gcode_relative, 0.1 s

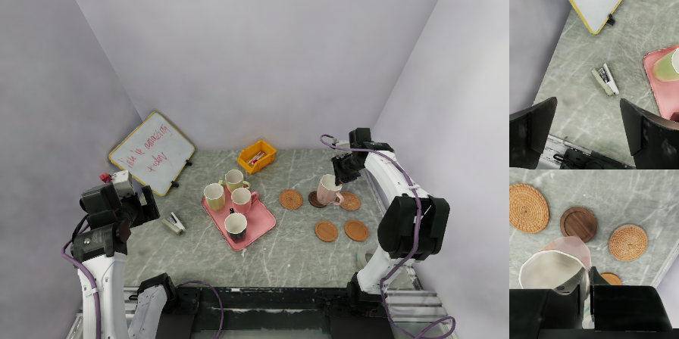R 391 -311 165, 43 13 -89, 29 -96 0, 6. L 209 385 244, 77 28 -58, 35 -94 0, 87. Camera -120 8 816, 66 2 -75, 1 -100 -1

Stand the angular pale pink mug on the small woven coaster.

T1 G91 G1 X3.1 Y-12.8 Z0.0 A0.0 B0.0 C-1.3 S0.0
